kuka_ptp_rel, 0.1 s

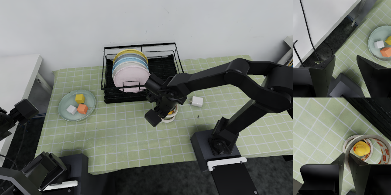R joints 45 88 38 -29 2 11, 188 -119 73, 15 10 -98, 56 -83 0, 6. L joints 36 57 45 -59 -1 -2, 164 420 189, 26 22 -94, 62 -79 -1, 44. Camera -125 2 711, 54 -9 -84, -17 -98 -1

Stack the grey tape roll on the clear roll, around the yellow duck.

R: PTP_REL {A1 0.20, A2 0.68, A3 -0.31, A4 1.07, A5 0.24, A6 0.38}
R: GRIP(0.0)
L: GRIP(44.8)
